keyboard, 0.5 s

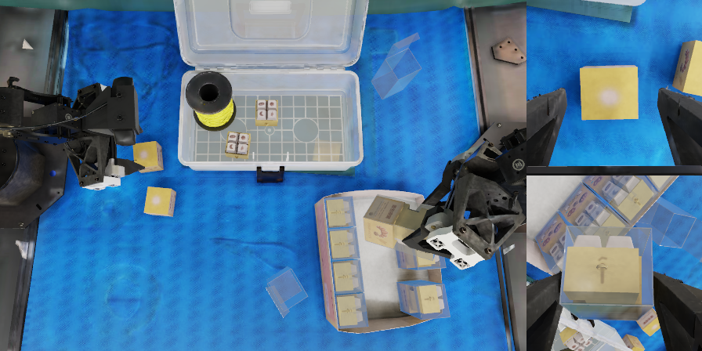R 200 455 33, -34 89 -29, -55 -44 -71, 51. L -213 589 170, 40 92 5, 12 0 -99, 56. Camera 678, 0 98 20, 100 0 0

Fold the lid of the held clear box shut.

R> d30 f32 w20 i9 q33 l28 x11 L> f3 x1
